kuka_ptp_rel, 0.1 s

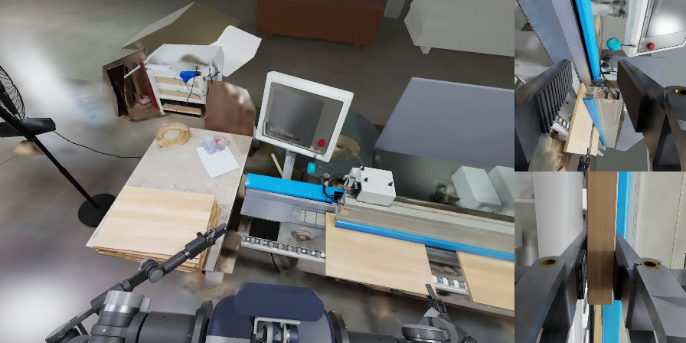R joints -80 47 -50 -31 -54 106 108, 331 -777 31, 99 12 2, -2 0 100, 15. L joints 84 46 -49 -107 119 -1 114, 456 216 215, 73 -66 -17, 13 -11 98, 40. Camera -54 42 1288, 63 3 -78, 8 -100 2

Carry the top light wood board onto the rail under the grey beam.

R: PTP_REL {A1 -0.04, A2 -0.04, A3 0.01, A4 0.08, A5 0.02, A6 -0.02, A7 0.11}
R: GRIP(0.0)
L: GRIP(40.8)
